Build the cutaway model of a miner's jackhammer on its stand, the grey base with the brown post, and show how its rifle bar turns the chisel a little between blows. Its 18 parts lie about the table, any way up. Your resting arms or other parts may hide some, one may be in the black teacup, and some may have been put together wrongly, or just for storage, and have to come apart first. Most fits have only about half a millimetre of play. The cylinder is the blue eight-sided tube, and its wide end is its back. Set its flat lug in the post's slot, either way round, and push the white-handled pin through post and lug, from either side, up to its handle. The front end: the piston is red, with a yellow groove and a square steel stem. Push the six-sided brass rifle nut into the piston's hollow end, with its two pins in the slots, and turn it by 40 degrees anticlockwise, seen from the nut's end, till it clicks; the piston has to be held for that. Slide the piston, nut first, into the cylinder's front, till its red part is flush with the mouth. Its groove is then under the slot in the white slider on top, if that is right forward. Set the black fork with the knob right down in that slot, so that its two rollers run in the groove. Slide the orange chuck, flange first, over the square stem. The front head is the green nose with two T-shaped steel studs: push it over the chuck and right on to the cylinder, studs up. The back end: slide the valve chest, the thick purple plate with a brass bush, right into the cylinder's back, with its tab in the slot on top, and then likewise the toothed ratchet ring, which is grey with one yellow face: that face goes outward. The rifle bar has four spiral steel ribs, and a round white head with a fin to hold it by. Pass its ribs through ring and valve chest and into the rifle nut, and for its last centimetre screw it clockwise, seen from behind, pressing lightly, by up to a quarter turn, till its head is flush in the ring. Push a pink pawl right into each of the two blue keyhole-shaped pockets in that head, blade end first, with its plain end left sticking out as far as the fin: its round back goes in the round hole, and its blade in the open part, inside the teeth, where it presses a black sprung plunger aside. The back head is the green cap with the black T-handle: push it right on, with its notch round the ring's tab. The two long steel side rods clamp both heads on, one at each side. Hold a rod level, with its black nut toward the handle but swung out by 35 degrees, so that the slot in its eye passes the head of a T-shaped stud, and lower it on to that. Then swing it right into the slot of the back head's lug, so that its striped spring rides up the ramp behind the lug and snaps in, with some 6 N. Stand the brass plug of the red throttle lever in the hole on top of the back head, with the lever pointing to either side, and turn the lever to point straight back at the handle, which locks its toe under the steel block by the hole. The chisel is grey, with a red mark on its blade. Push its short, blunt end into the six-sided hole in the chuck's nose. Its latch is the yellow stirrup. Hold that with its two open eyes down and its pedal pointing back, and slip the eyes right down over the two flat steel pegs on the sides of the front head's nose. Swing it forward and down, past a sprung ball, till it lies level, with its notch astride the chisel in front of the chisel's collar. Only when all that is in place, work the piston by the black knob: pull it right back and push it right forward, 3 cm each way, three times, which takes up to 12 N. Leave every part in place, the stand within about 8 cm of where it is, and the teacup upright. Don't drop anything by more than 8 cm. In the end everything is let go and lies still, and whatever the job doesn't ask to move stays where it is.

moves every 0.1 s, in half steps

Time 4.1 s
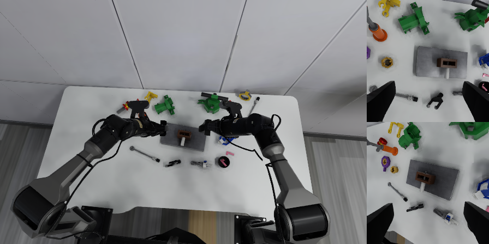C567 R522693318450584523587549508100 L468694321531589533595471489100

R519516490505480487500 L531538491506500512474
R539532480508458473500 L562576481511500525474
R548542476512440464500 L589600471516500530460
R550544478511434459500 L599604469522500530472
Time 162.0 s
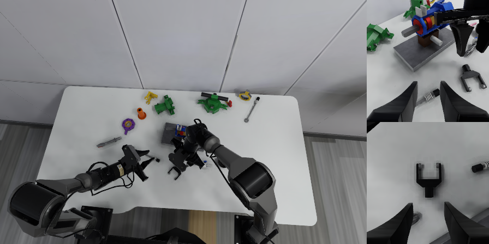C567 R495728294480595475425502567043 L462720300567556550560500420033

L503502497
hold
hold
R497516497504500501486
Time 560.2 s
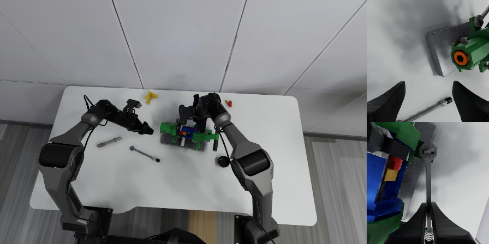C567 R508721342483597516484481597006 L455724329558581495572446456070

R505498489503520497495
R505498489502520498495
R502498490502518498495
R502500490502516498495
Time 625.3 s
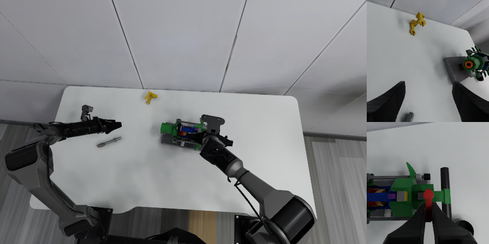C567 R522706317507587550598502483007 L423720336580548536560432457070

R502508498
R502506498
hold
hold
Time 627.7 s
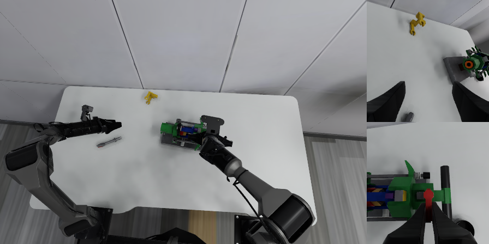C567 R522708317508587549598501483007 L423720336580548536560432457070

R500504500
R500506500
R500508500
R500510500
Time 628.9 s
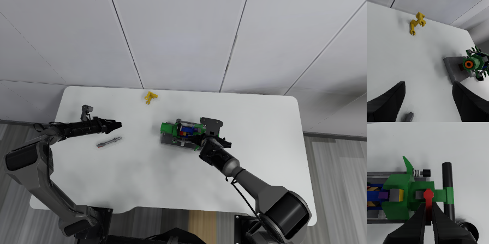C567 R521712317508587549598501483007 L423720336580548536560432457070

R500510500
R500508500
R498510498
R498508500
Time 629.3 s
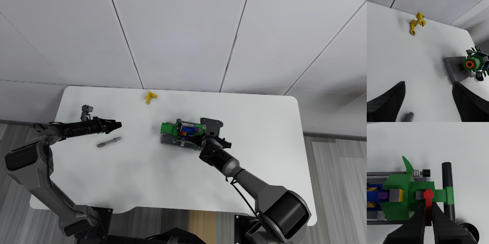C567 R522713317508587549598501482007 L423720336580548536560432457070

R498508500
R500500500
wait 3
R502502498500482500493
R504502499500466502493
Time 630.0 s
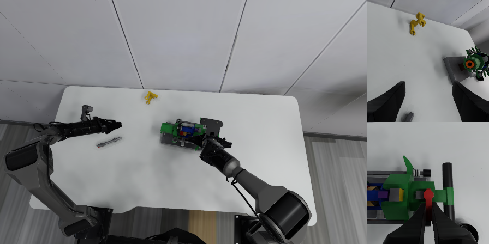C567 R522713317506587550599501487007 L423720336580548536560432457070

R506502499500454502493
R506502499500450502493
R504502499502450500493
R504504501502450500493
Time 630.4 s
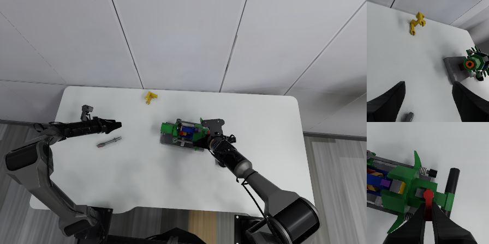C567 R523713317493587549599502511007 L423720336580548536560432457070

R504504501502450500493
R504502501502450500493
R504504501502450500493
R504504501502450500493
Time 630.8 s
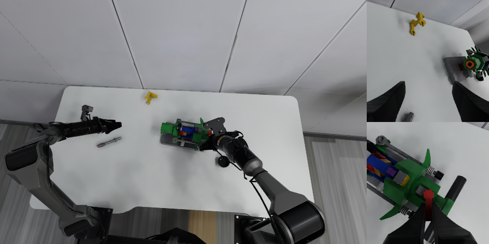C567 R525713318478587545591502542007 L423720336580548536560432457070

R502504500502450500493
R502504500502450500493
R500504500500450500493
R500504500498450500493
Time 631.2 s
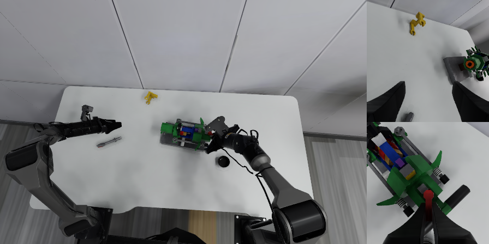C567 R526713318466586538575501566007 L423720336580548536560432457070

R498504500498450502493
R498504500498448502493
R498504500500448502493
R496504499500448502493
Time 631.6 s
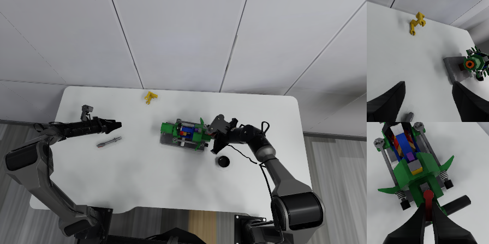C567 R527713319457586527554500584007 L423720336580548536560432457070

R496504499498448502493
R496504499498450502493
R494502501498450502493
R494502501498450502493
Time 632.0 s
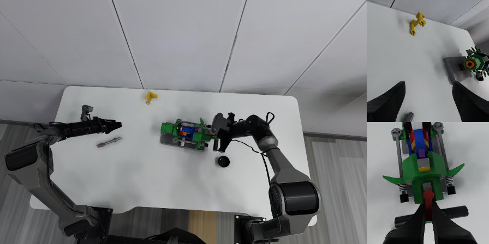C567 R527713320451586515528500596007 L423720336580548536560432457070

R494502499498466502493
R495504497498480502493
R495504495498492502493
R495502497
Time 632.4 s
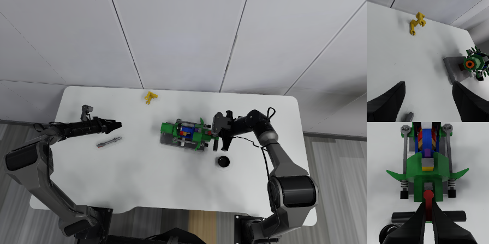C567 R527713321449586510518500598007 L423720336580548536560432457070

R495502497
R495502497
R495504497
R495502497
R495502497
R497504497
R497502497
R495502497
R495502497
R497502497
R497502497
R497502497
R495502497
R495504497
R497502497
R497502497
R495502497
R497502497
R497502497
R497502497
R497502497
R495502497
R497502497
R498502498500500500523
R500502500500500500523
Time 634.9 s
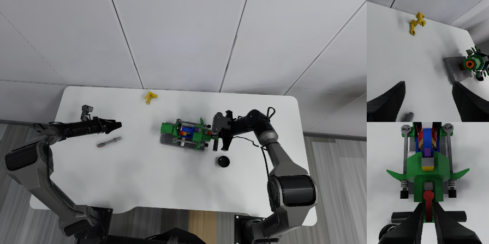C567 R527713321449586509518500598021 L423720336580548536560432457070

R500500500500500500516
R500496500
R500494500
R500494500
R500494500
R500494500
R500494500
R500494500
R500494500
R500494500
R500494500
R500494500
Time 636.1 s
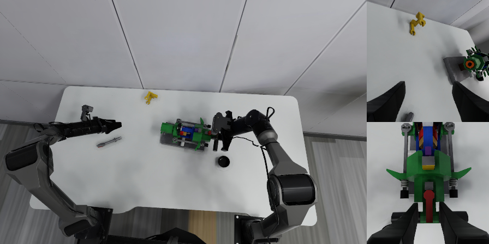C567 R527714321449586508517501598029 L423720336580548536560432457070

R500496500
hold
hold
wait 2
L493506486504514517493
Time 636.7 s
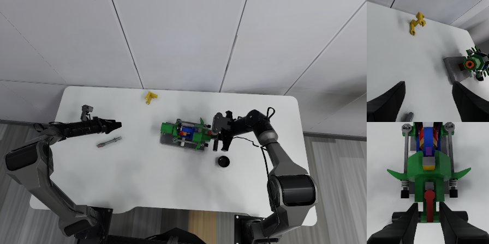C567 R527713320449586508517501598029 L423721336580548535560432457069

L488512473509526535493
L478518462514536548488
L471516463518538555491
L465516463520540556488
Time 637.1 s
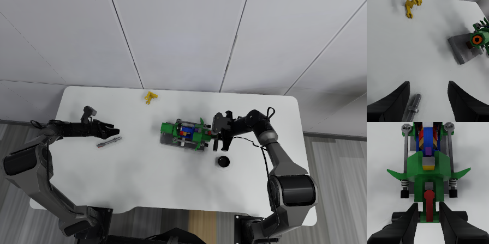C567 R527713321449586509517500598029 L420723329573564524563449442055

L463516465520540556491
L460516466520540556488
L458516466520538556491
L456514468518538555491
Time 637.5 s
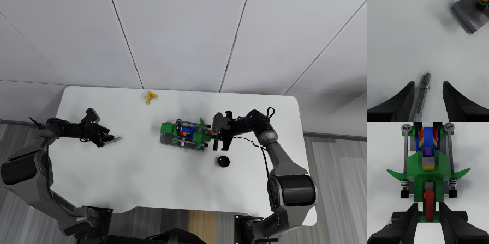C567 R527713321449586509517500598029 L414725323557581517559474424040

L454514469518540555494
L453510473520540556500
L452508475520540556500
L466504486516528538500
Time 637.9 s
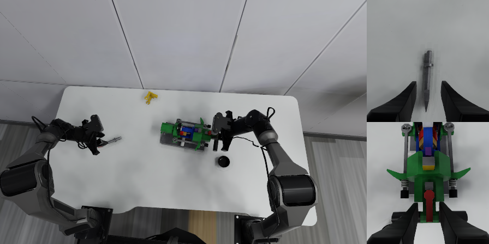C567 R527713321449586509517500598029 L408727318536592514545496411036

L479500495510514521500
L489498502506506510500
L493496505505502505500
L495496505505502505500
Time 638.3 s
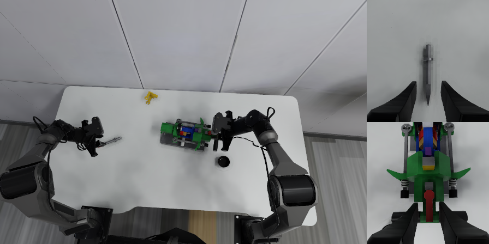C567 R527713321449586509517500598029 L406727317532594514541500409036

L495496505505500505500
L495496505505500505500
L495496505505500505500
L495498505
L495498505
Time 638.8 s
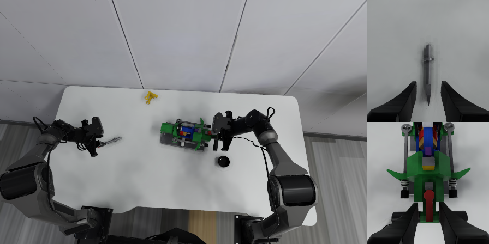C567 R527713321449586509517500598029 L406727318532594515541500409036

L495498503
L495496503
L495496503
L495496505
L495496505
L495496505
L495496505
L495496505
L495498503
hold
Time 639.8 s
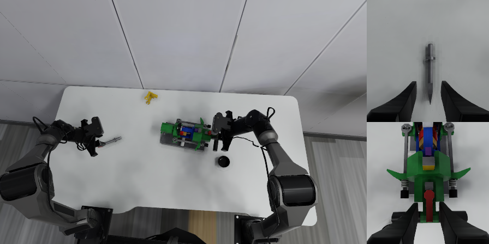C567 R527713321449586509517500598029 L406727318530594516541502409036

hold
hold
hold
L505518503498500500486
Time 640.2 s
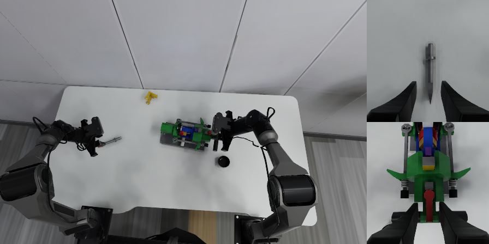C567 R527713321449586509517500598029 L406727318530594516541503409033

L511534505496500499486
L512532503494500499493
L514538501495498497500
L514538503495496497500
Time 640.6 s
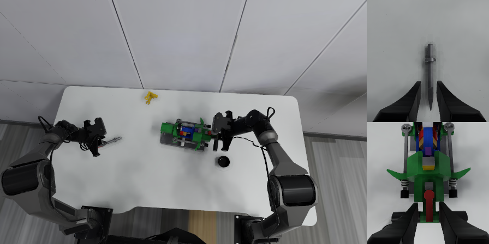C567 R527713321449586509517500598029 L407731319529594515540502408023

L514538503495496497500
L512530503495498497500
L510524502
L510522500
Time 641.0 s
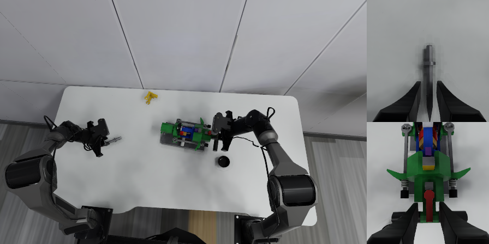C567 R527713321449586509517500598029 L408735319529595513540500409023

L510522502
L510524502
L508520502
L508520500
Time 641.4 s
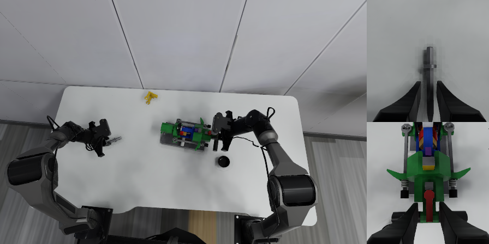C567 R527713321449586509517500598029 L409737319530595514540501408023

L508522500
L508518500
L506514499
L504510499
